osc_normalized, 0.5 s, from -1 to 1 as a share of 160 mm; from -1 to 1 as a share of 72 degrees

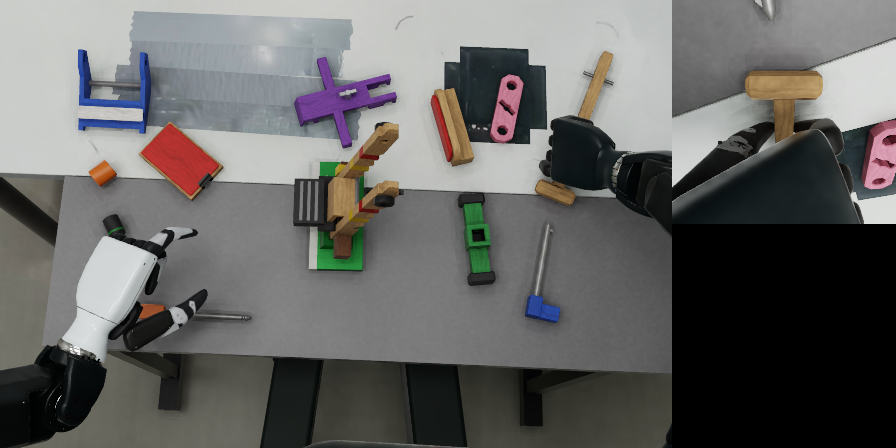R 531 -289 7, 23 -10 -97, 38 93 0, 15, tips -12 77 195, -5 112 194, -15 81 136, -37 91 130, -58 103 126. L 356 206 123, 33 -89 -33, 89 17 43, 66, tips 13 38 181, 25 153 188, 33 95 136, 54 101 128, 77 112 122. Camera 129 26 1140, 26 1 -96, 3 -100 0

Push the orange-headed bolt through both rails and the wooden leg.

[-0.116, 0.181, 0.433, 0.180, 0.022, -0.133, 1.00, 0.000, 0.000, 0.000, 0.000, 0.000, 0.000, 0.000, 0.000, 0.000, 0.000, 0.000, 0.000, 0.000, 0.000, 0.000, 0.000, 0.000, 0.000, 0.000, 0.000, 0.000, -0.52, 0.000, 0.000, 0.000, 0.000, 0.000, 0.000, 0.000, 0.000, 0.000, 0.000, 0.000, 0.000, 0.000, 0.000, 0.000]
